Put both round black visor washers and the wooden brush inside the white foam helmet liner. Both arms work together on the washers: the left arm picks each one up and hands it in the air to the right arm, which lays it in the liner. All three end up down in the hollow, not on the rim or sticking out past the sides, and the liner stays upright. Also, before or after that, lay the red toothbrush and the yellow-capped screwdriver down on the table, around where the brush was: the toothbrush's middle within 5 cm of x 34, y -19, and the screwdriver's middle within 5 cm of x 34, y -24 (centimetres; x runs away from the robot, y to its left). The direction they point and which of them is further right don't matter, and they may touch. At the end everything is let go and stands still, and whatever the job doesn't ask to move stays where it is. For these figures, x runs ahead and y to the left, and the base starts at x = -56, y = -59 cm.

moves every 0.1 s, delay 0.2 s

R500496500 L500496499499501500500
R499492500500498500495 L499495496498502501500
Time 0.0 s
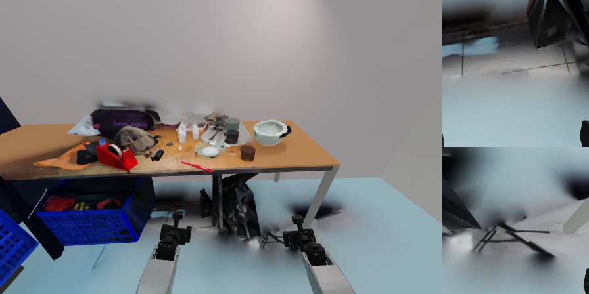C531 R590689361509563577599486499089e579653211 L447685365494562578599513497089e452654214 E500531

R499482499499496500490 L498485494497505502495
R501474498498495500492 L496477494497507503495
R503462498497494500492 L493466492496510504493
R502454498497493500495 L492459491494512505500
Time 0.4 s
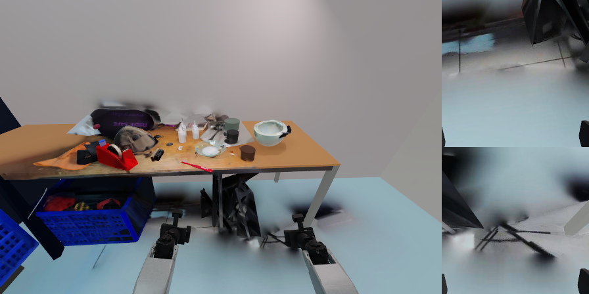C531 R590684361507564577599486502081e582653211 L447681364497565576599513492086e448653215 E500531

R503446498497491500492 L490450490493513506495
R503440500497490499495 L482449486494514506500
R504458501499494499500 L492462491494510505500e355419529
R504454501499494499495e620446520 L491455487491513506500e337396543
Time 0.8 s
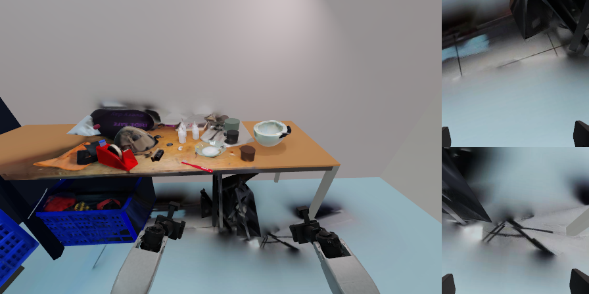C531 R590670358499569573598487514070e593651212 L445666362506570572596516477079e431649217 E500531

R500451497496492501495e646428529 L488445483487518508500e325370555
R500438492492487500492e669401538 L480429478484521510493e319338563
R512439493493490497495e657400537 L476433476485519510493e334340558
R512443493494491497500e642401536 L473441474485516510500e350344552
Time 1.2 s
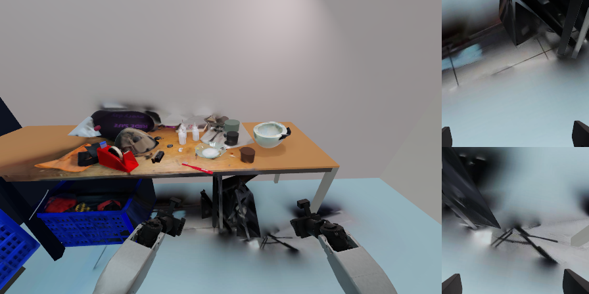C531 R588666359492569572597489521061e609650216 L449664363513570570593516467075e409644223 E500531

R510431488491488497500e642386540 L465432467481518512500e354327550
R510444485490490497495e627391535 L462443466482515512500e370335543
R513453485491492497495e613396531 L459451466483512511500e385345535
R515439484490490497500e609388533 L452437463481514513500e390330533
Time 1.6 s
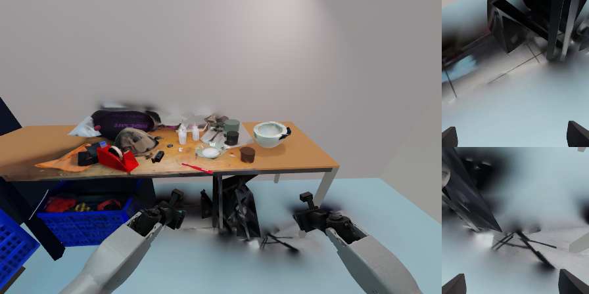C531 R589656360489568572596489525057e626641220 L452654363519571568589517458071e394632231 E500531

R515447485491492497500e595395529 L450446464482511512500e405344525
R515455486492494497500e582403525 L449454467484508511500e419359517
R515464488493496497500e569412521 L447462470486505510500e432374510
R515450488492493497500e563410521 L445448468485508511500e437365507
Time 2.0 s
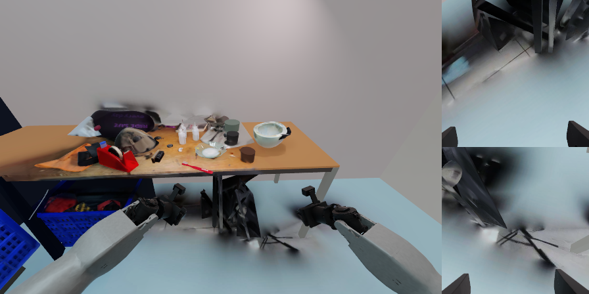C531 R588648359485571569594490532052e642627225 L454646361523575561583518447071e380615239 E500531

R515457490494495497494e552421517 L449455471487506509494e448382502
R515442492494492497494e547419517 L450439470485510509494e451366503
R513452495496494498500e536432513 L454445471486509508500e458380499
R511464498498496498500e526447509 L455451473487507507500e463392496
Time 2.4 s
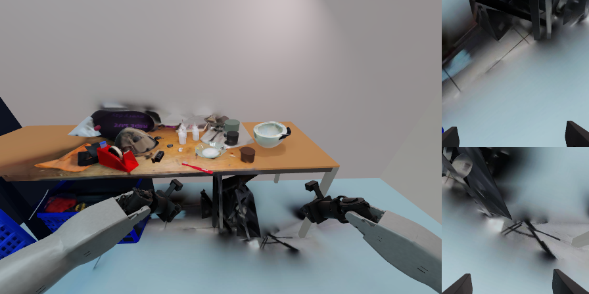C531 R589639357481575563592491538048e656609230 L450639359522580556578520441067e370599244 E500531

R509456498498495499500e522449509 L452435470485511508500e464372495
R506468500499496499495 L452439472486509507500e467383492
R503479504501498499495 L453444473487507506500e470392489
R500496502e505485503 L453448473488506505500e472401486
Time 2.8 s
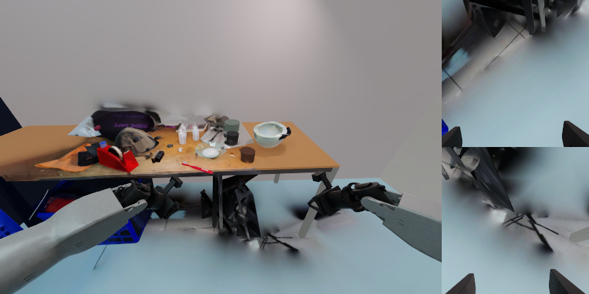C531 R592626355478579558589492544045e665591234 L450634358523582552574520435065e367588247 E500531

R497507498e505484502 L453453474489504505500e474409483
R501478498498496501500 L450435471486509506500e475389483
R506463506502497500500 L452439472487508505500e477398482
R506474507503500500500 L454443473487507505500e479405480
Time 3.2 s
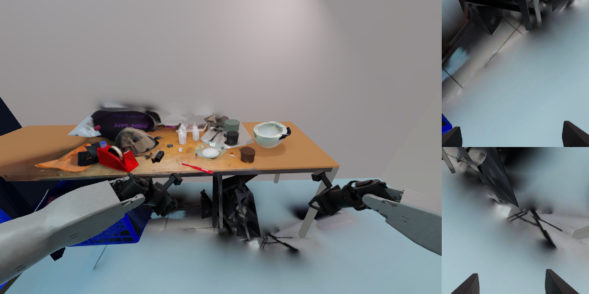C531 R591624353476581554587494548041e667585235 L449630356523584549569521431065e364579250 E500531

Re503489501 L454447474488505504500e480413479
R495510496e502490502 L455451475489504504500e482420477
R499478499498495500500 L453433471486509505500e482413474
R504464506502496500495 L455436473487508504494e484411476
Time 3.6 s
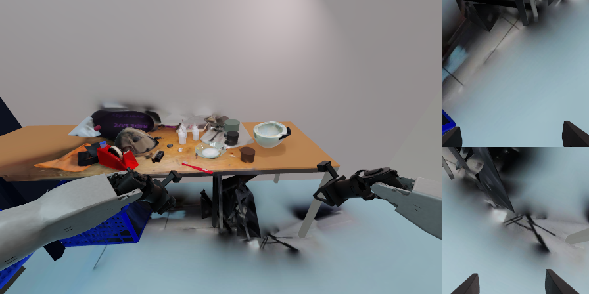C531 R593620354476580555587493549041e668579236 L449626356523586546566520428065e363572251 E500531

R505471507503499500495 L456440475488507504494e485419476
R505467501499497499500 L454427473486512506500e486418475
R501479496497496500500 L458438475487511505500e487432476
R502455499497493500500e504454504 L458428470484515507500e489429478
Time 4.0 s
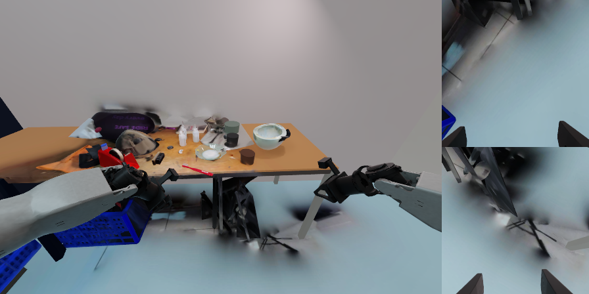C531 R591612358473580554584493554036e669571241 L445619355523588542564518425059e361562251 E500531

R505460504500497499494 L460437474486513506500e490441479
R505451501498494500494e505443505 L460424472484517508500e492437483
R503458502499495500500 L463436476486515507500e493451484
R505443502498492500500e506441505 L463428474485518508500e495459489
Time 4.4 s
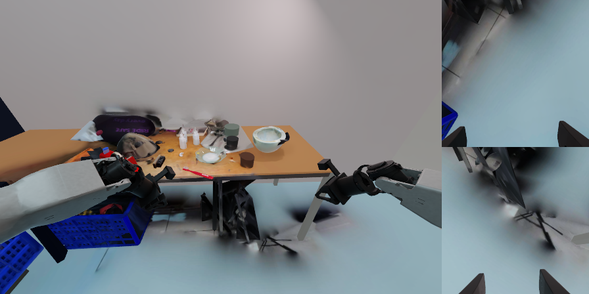C531 R592614350471582549582495557032e669571235 L444617349525590535556515419059e360559248 E500531

R504451501498493500500e505448504 L467441475486515508500e496468490
R505436499497490500500e505431504 L468431476486517508500e498470494
R507419498496488501500e505420502 L470422477485519509500e499464498
R509422498496489500500e504424501 L474433483489514507500e500472499
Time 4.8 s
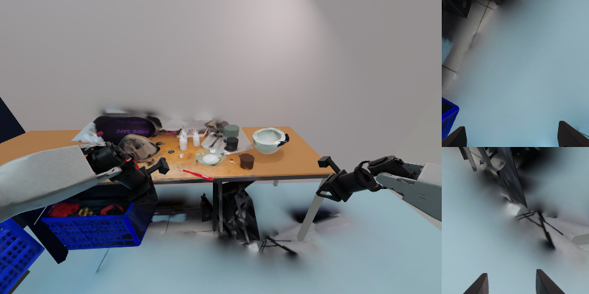C531 R596615352469583547580495560030e675570238 L444612346525594525547511412059e364556247 E500531

R510426498496490501500e504429499 L480451489493509506500e500483500
R512424497496489500500e504428498 L486464492494508505500
R513421495494488500500e504424498 L492475494495507503500
R514425496495489500500e503430497 L495490495496504501500
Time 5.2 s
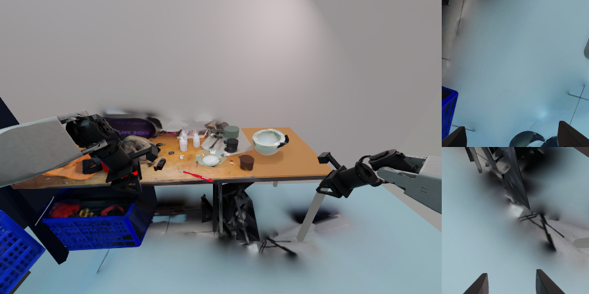C531 R594607352467583545577496563030e675562240 L437590341520597512533505406059e364547246 E500531

R515429497496490500500e503432497 L498488499499502501500
R515439496496490500500e503444496 L498489499499502501500e501499502
R515453495495491500500e503456496 L498495498e500506502
R514460495496492500500e502463495 L498503498e500507501
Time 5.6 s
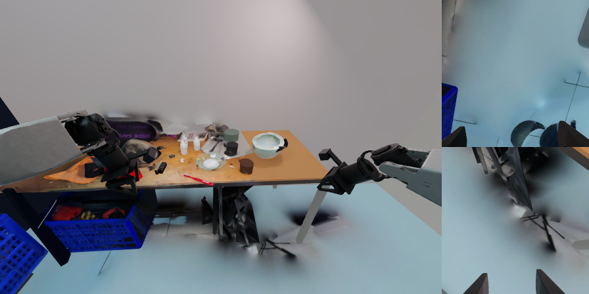C531 R589605354465584542574497567030e671561243 L431593341519598508528502404059e360550248 E500531

R514463496496493500500e502467495 L497512496497500500500
R513463498498495500500e502470495 L498511497
R512467499498496500500e502474495 L498504499
R510471499498497500500e501478496 L498503500
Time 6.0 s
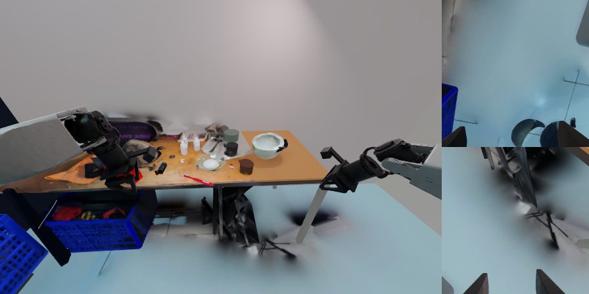C531 R590603353463585539572499570030e671557243 L431593341519598507527501404059e360552248 E500531

R509476500e501482496 L498503500
R507478501e501486497 L498503500
R506482502e501489498 L498503500
R503485503 L498503500
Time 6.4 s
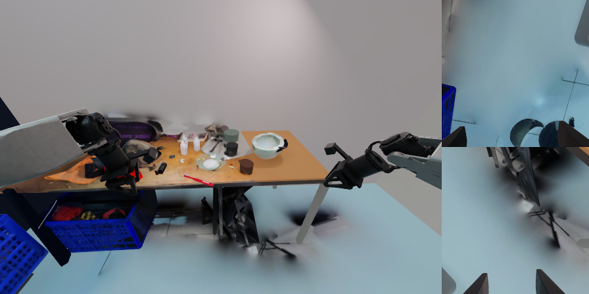C531 R592599352462585536570501572030e671554242 L431594340519598506527501404059e360552248 E500531

R501490503
R500496501
hold
hold
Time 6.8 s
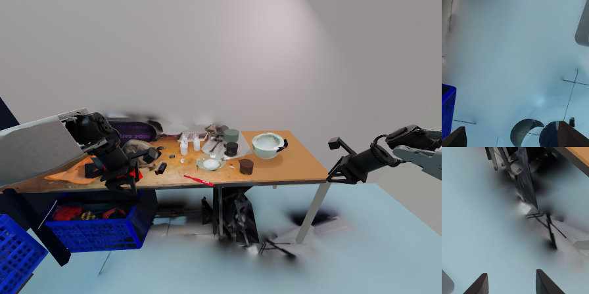C531 R593595353462585537569500572030e671552242 L431594341519598506527501404059e360552248 E500533

hold
R500498500
hold
hold
L500498500
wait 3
R500498500500500500500 E499588
E499588
E500548
hold
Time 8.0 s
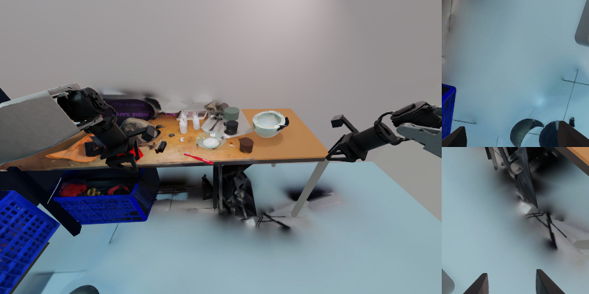C539 R593594352462585537569500572030e671550241 L431593339519598506527501404059e360551247 E500540

hold
B505501500
B510502500
B515502500
B518503500
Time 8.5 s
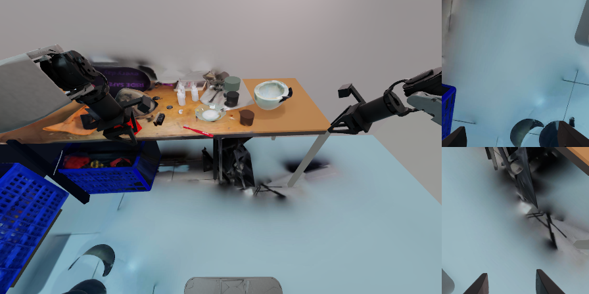C548 R594588350462585536569500573030e673544239 L432587336519598506527501404059e362545244 E500549

B520504500
B520504500
B520504500
B520504500
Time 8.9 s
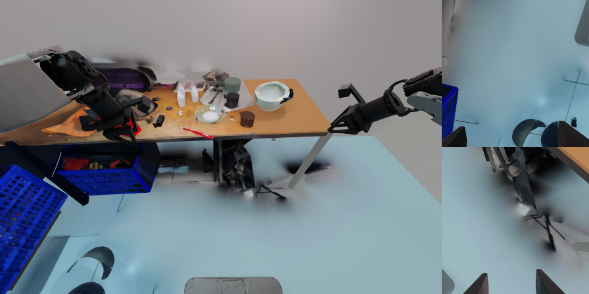C548 R594589355462585537570500572030e672545243 L431587343519598506527501404059e360545251 E500549

B520504500
B520504500
B520504500
B520504500
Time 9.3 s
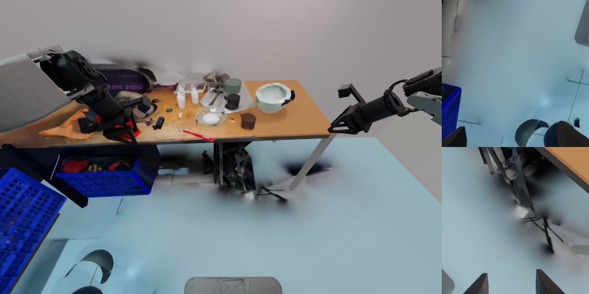C548 R594589352462585537569500572030e672545240 L432587339519598506527501404059e361545247 E500549

B520504500
B520504500
B520504500
B520505500
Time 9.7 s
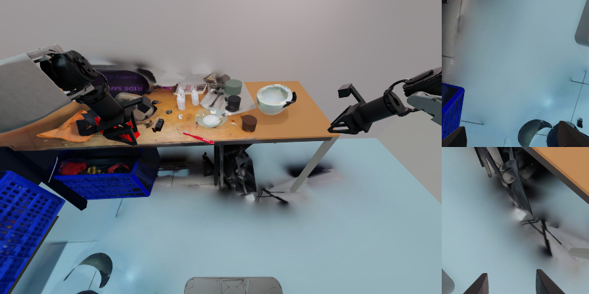C548 R594589353462585536569500573030e673545242 L431588340519598506528501404059e361546247 E500549

B520505500
B520505500
B520504500
B520504500
